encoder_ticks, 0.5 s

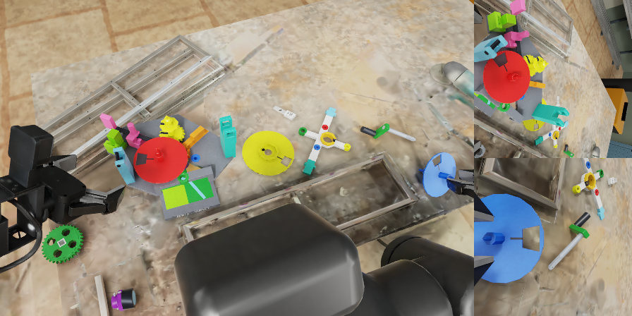R joints 50 -33 -59 -99 -25 22 56, 201 -635 80, 72 15 -68, 20 -98 0, 38. L joints 18 90 37 -141 100 45 -1, 376 160 327, 50 -65 -57, -79 -61 0, 107. Camera 12 44 877, 48 -18 -86, -35 -94 0
2616,1677,1379,921,1761,2301,2688,38,2258,3068,2473,447,3185,2556,2032,107

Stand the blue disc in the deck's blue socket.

2588,1667,1414,934,1768,2301,2664,35,2258,3068,2473,447,3185,2556,2032,107
